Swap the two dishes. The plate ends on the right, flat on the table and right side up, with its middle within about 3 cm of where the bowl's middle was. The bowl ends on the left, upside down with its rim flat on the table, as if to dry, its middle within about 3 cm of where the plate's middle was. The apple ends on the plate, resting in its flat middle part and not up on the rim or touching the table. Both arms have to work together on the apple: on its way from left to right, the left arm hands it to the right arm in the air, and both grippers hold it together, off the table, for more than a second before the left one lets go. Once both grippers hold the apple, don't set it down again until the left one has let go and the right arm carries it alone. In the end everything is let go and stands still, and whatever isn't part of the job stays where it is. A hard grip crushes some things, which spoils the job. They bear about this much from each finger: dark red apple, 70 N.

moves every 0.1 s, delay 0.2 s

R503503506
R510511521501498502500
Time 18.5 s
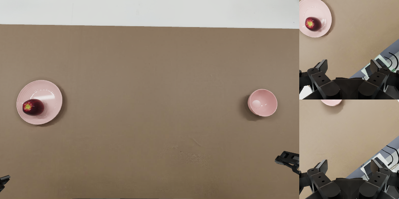C580 R600641226500600500574500433085 L396642229499600501574502433085

R520523542502496505500
R532538560503494508500
R542552571503493509500
R550564574504492510500
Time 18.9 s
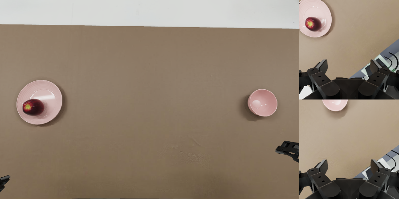C580 R605646236496600502576504436085 L396642229499600501574502433085

R554573571506492510500
R555579563507492510500
R552579552508493509500
R545573539507494507500
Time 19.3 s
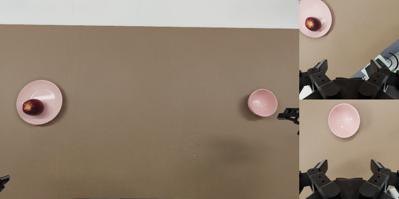C580 R623670262484598507581517444085 L396642229499600501574502433085

R535559526506496505500
R522539514503497503500
R509517506
R502505501
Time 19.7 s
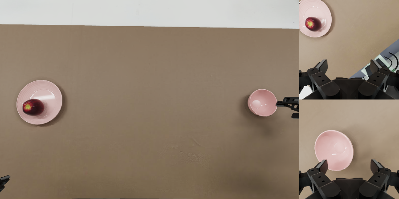C580 R638694276475596514583528452085 L396642229499600501574502433085

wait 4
L500502502499499499500
L501506510497496497500
L502513521495492493500
L500521533493487490500
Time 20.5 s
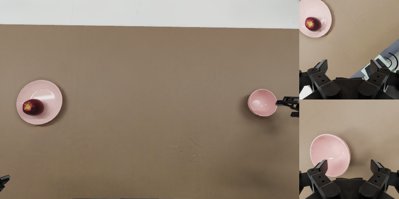C580 R640697277474596514583529453085 L397642229500600501575501434085

L495530544491483486500
L488538553490479483500
L478547560490477480500
L466555562491475479500
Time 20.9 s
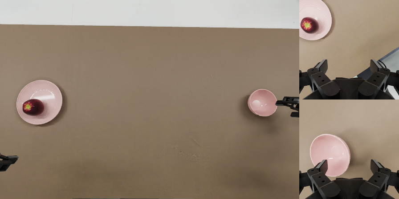C580 R640697277474596514583530453085 L396650242514599493584484448085

L453562561492474478500
L442566556494473477500
L435568547496474478500
L431567537498475479500
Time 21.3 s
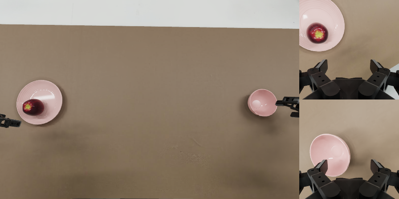C580 R640697277474596514583530453085 L386667262539592490588460475085

L434562526500478482500
L441554516501481484500
L454542508501486488500
L470527503500491492500
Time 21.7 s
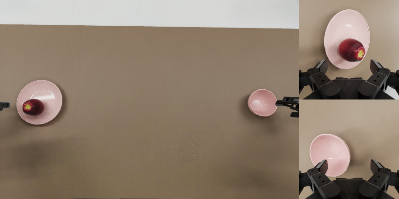C580 R640697277474596514583530453085 L362691277563577504577437504085

L487513501500496497500
L497504500
hold
hold
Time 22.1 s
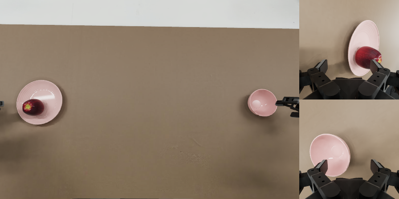C580 R640697277474596514583530453085 L349702279570570514569428513085

hold
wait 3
R499505500500500500460 L505504500500500500460
R497509499500500500460 L509508501500500500460
R496513500500500500460 L512510501500500500460
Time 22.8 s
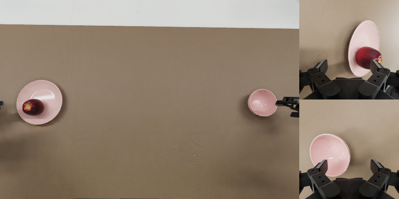C580 R640697277474596514583530453084 L350703279570570514569428513084

R496513501501500500460 L512511501499500500460
R496514502501500500476 L512512501499500500467
R495513502500500500486 L512513502499500499480
R495513503 L512513501500500499493
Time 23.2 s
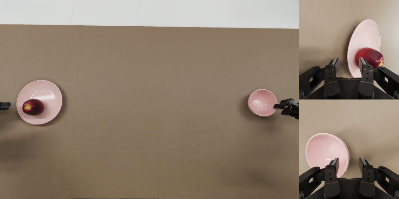C580 R639701277474595515583530453034 L353705280570570514569429513035

R495513503 L512512501
R497508503 L509508500
R497507502 L508508501
R497508502 L508509501
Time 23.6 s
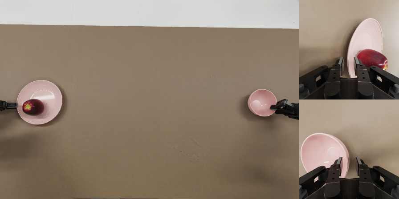C580 R637706277474595514583530452027 L357709281570570514569428513021

R497508502 L508509501
R498506502 L506506500
R498503502 L505505499
R498503502 L504504499
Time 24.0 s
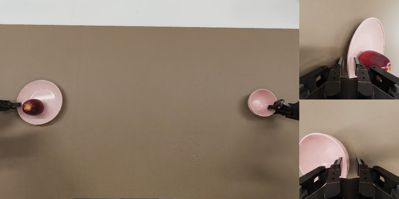C580 R637709277474595514583530452027 L359712281570570514569428513021

R498501502 L503503499
R498501501500500500473 L502502500499500500479
R499500501500500500473 L502502500499500500479
R499500501501500500475 L501502500500500500481
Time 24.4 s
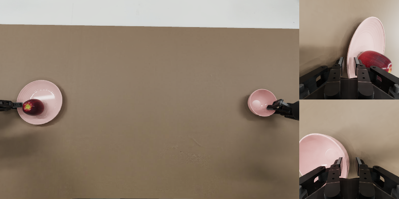C580 R637710278474595514583530452026 L360712281570570514569428513020

R499499501501500499491 L500501500500500500494
R499500501500500499493 L500500500500500500494
R499500500500500500493 L500500500500500500494
R500494500500500500493 L500494500
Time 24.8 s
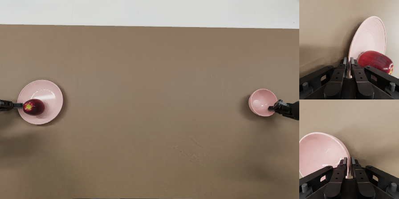C580 R636710278474595515583530453007 L361713281570570513568428513006

R500488500 L500488500
R500478501 L500477500
R500471501 L500471501
R500477502 L499477502
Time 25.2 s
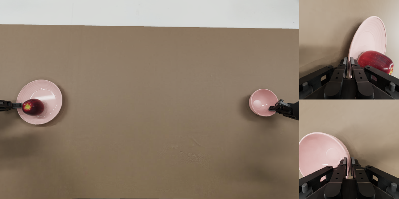C580 R636709278474595515583530452007 L361712281570570513568428513006

R500488502 L499488502
R501496502 L499496502
R501497502 L499496502
R501497502 L499496502
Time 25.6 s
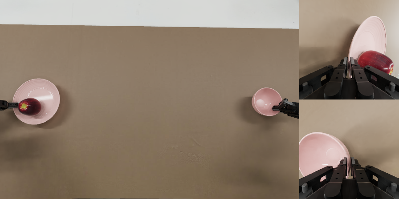C580 R636702278473595514583530452007 L361705280571570513568428514006

R500498502 L499496502
R500498501 L499497502
L499498502
L499499501
hold
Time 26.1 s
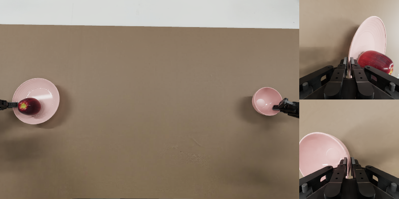C580 R636702278474595515583530452007 L361705281570570513568428513006

hold
L506500502500502500494
L524500507500505500494
L551501512500511500494
L578503515500516500494
L601505512499521500494
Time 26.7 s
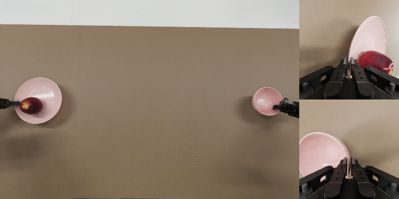C580 R636702278474595515583530453007 L363704282571570512569428511006

L618506506499524500494
L630507497499526500494
L636507485499527500494
L636508472499528500494
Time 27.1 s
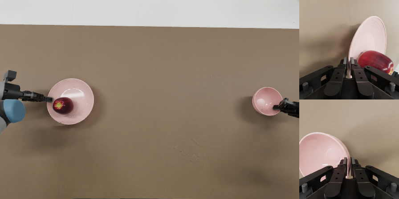C580 R636701278474595515583530453007 L402705286571570492569428492006

L630509460499528500494
L620509452499526500494
L604508449499523500494
L584508451499519501494
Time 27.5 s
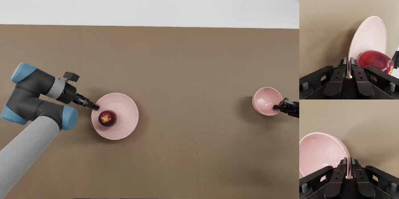C580 R636701278474595515583530453007 L451706276564570468562428468006

L562508458499515501494
L537507471498509501494
L515506485498504501494
L502505494
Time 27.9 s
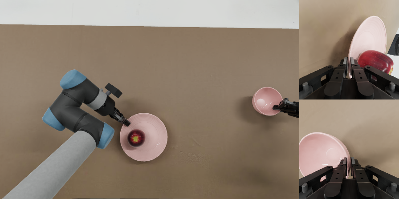C580 R636701278474595515583530453007 L480707261555570455553429454006

L499504497
L500504498
L500504498
L500504498
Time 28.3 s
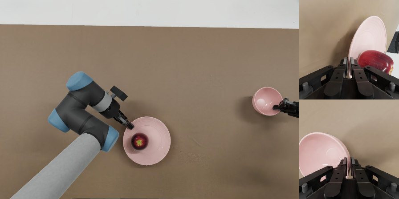C580 R636701278474595515583530453007 L483707259554570453553429454006

L500502498
L499502498
L499502499
L499501499
hold
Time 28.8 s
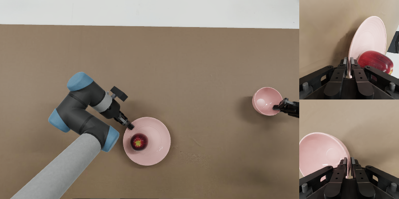C580 R636701278474595515583530453007 L483708258554570453553428454006

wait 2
L500506500
L500512500
L500513500
L500509500
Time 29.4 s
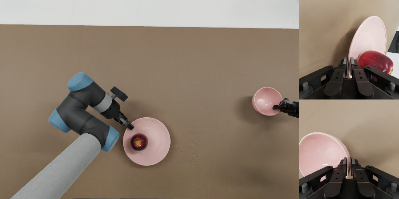C580 R636701278474595515583530453007 L483709258553570452553428454006

L500505500
L500504499
L500502499500500500516
L500502499500500500516
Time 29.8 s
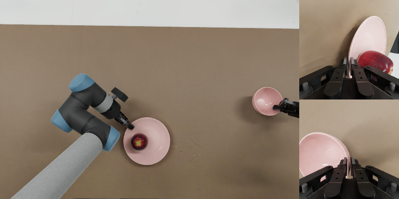C580 R636701278474595515583530453007 L483712258553570452553428454006

L500501500500500500516
L500501500500500500505
R491494499500497502493 L495493504
R482488499500495504493 L491485508
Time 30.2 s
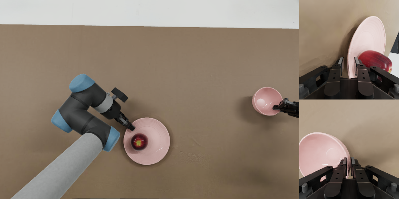C580 R636701278474595515583530453007 L483713258554570453553428454022

R469480498500492507493 L491472510502496497540
R463476497501491508493 L494464510503491495540
R458473496501489509493 L501459506505485492540
R458473497501489509493 L505459503505483491540
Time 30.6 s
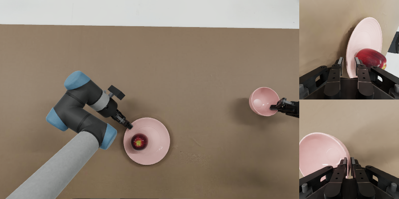C580 R629697277468594513584535458007 L480707260556569454553428455029

R458473497500489509493 L510460498505481490539
R458473497501489509493 L513460496505482490527
R458473496501489509493 L517460493505481490516
R459473496501489509493 L519460492505482490500
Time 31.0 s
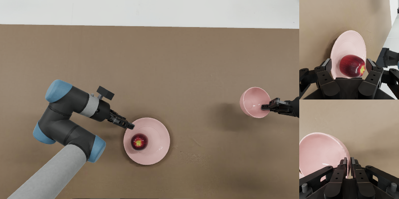C580 R614687276456589509585544470007 L482693260571564472553424463075

R459473496500490509493 L521460491505481490500
R459473497501490509493 L523460491505482490500
R458473497501490509493 L525460490505481490500
R458473496501489509493 L526460490505482490500
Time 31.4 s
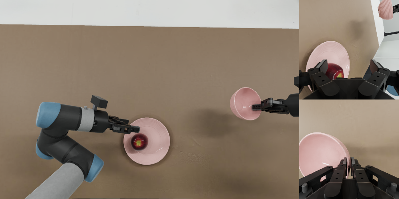C580 R599677275446584503582554482007 L489679257583555494551420470085

R458473496500489509493 L527460490505481490500
R459473496501489509493 L528460491505482490500
R459473497501489509493 L528460492504481490500
R459474496501489509493 L529460493505482490500
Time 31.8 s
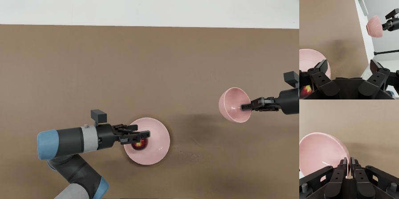C580 R585668274438578496578562492007 L498667254588546514548416476085

R458474496500490509493 L529460495505481490500
R459474496500490509493 L529460497505482490500
R459474497500490509493 L528460500504481490500
R459475497500489509493 L529459502505481490500
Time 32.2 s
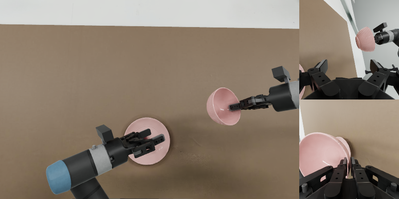C580 R569657273430570487570571505007 L510652252586532540541411482085

R459475497500489509493 L529458507505481490500
R459475497500489510493 L529457510506482490500
R466480497500491508493 L522465513504485491500
R474486498500494506493 L517472512503488493500
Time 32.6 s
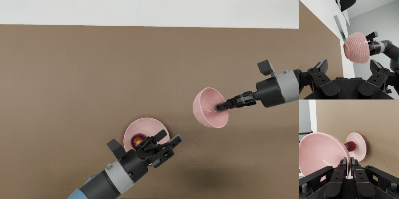C580 R554647271425563478561578515007 L520638253577519561534407486085

R487494499500497503493 L508485508501494496500
R495499500 L505492503501498498500
R500502501 L501498501
R500503501 L501498501
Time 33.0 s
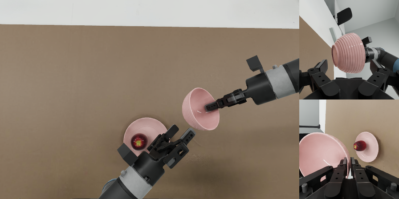C580 R545641271423558473554582520007 L526630256569512571529405487085

R500503501 L500497501
R500503501 L501497501
L500498501
hold
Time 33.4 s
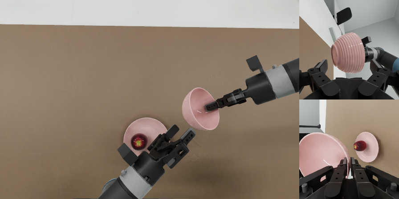C580 R545641271423558473554582520007 L526630256570511571529405487085

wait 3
R498496498 L502497501
R497492497 L503494503
R496490496 L504493504
R496490496 L504493505
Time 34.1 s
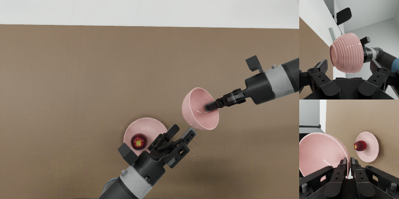C580 R545642271423557472554582519007 L526629256570511571529405487085

R495491495 L504494504
R495491495 L504494505
R496492496 L503497503
R497494497 L502498502
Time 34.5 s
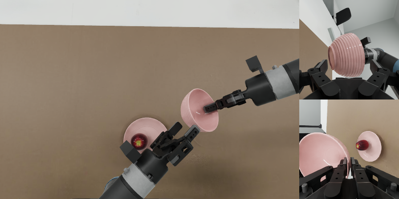C580 R544639269423557472554582519007 L528627258569511571529405487085

R498496498
R498497498 L501500501
R499497498 L501500501501500501460
R499498499 L501500501501500501460
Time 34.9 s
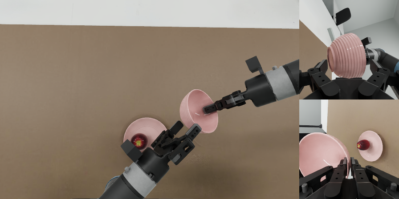C580 R543638268423557472554582519007 L528626259569511571529405487085

L501500500500500500460
L501500500500500500460
L500500500499500500460
L500500500499500500460
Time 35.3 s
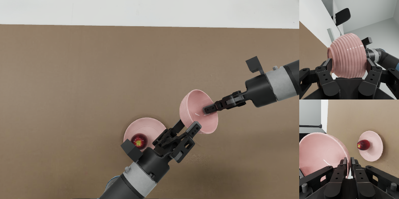C580 R543637268423557473554582519007 L528626259569511571529405486066

L500500499500500500460
hold
hold
hold
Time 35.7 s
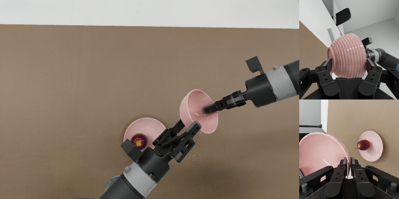C580 R543637268423557473554582519007 L528626259569511571529405486066

hold
R500499499500500500514
R500499499500500500514
R500499499500500500514
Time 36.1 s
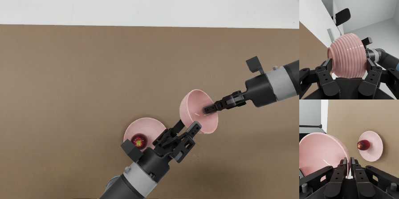C580 R543637268423557473554582519007 L528626259569511571529405486066

hold
R518486507
R537473514
R551463519
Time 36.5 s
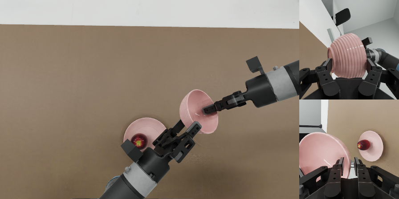C580 R543637268423557473554582519021 L528626259569511571529405486066

R552464519
R534477513
R516492507
R502503501
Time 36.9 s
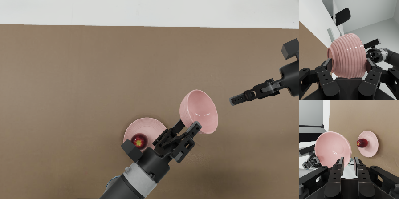C580 R559624274423557473554582519021 L528626259569511571529405486066

R502502501
R502502501
R502502501
R502502501
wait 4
L498504503500499502490
L490514513501497508490
L477529526502493517490
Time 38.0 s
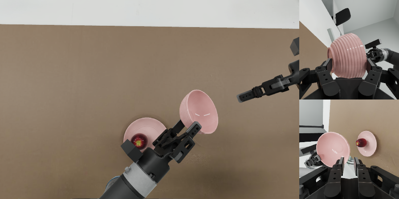C580 R561623275423557473554582519021 L528626259569511571529405486066

L461545540504490527490
L445558548504488536490
L428569553503488544490
L412576553500488551490
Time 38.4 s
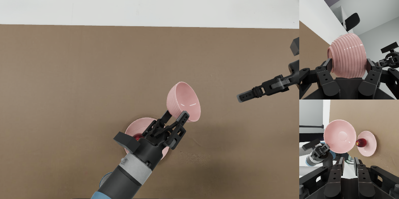C580 R561623275423557473554582519021 L519637268559524577552416486066

L396579549497489556490
L383578540494491559490
L372575529489494560490
L367570517484497559490
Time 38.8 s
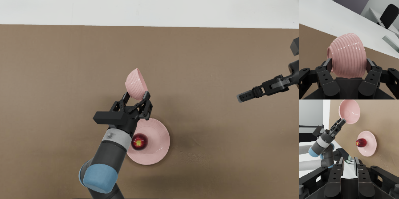C580 R561623275423557473554582519021 L486664287522551583593465497066

L366562505480499557490
L370553493477500553490
L379543484474501549490
L391535478473502543490
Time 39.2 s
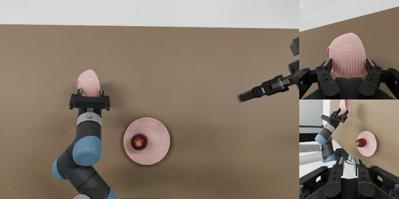C580 R561623275423557473554582519021 L439688293475565572593537499066

L406526475474503536490
L423520476477502528490
L444513480481501521490
L466508487488501513490
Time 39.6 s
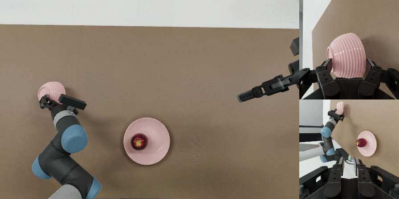C580 R561623275423557473554582519021 L401699285442563552562575478066

L485504494495501506490
L495502499
L498502500
L498501500
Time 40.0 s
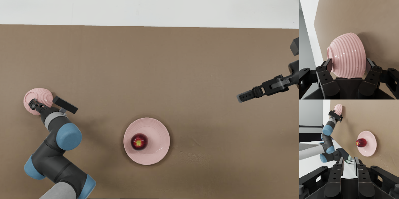C580 R561623275423557473554582519021 L389702281433560545550580467066

L498501500
hold
hold
hold
hold
